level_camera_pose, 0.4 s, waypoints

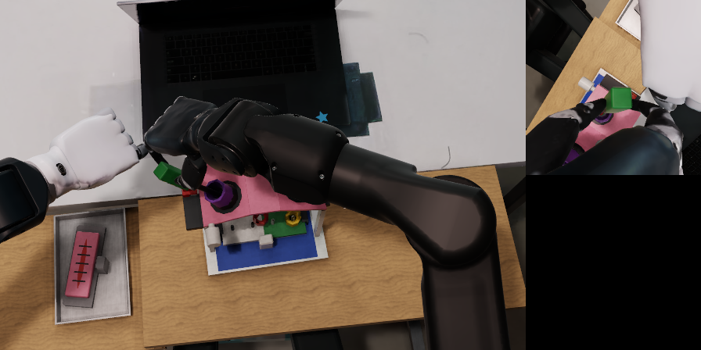R -119 849 340, -10 96 -27, -66 14 74, 20, tips 10 95 161, 10 140 177, -5 100 117, -19 108 113, -38 117 111. L -203 859 364, -14 95 29, 90 0 43, 54, tips 10 95 159, 11 168 162, 26 112 111, 34 109 111, 57 108 108. Camera 1117, 0 93 37, 100 0 0
R470712335490596473434514574020t500500500i500500500m500500500r500500500l500500500 L449715341486595529590500543054t500500500i500500500m500500500r500500500l500500500

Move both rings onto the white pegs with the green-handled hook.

R469715335498597475435518574000 L449715341487595529590500543057t500501500
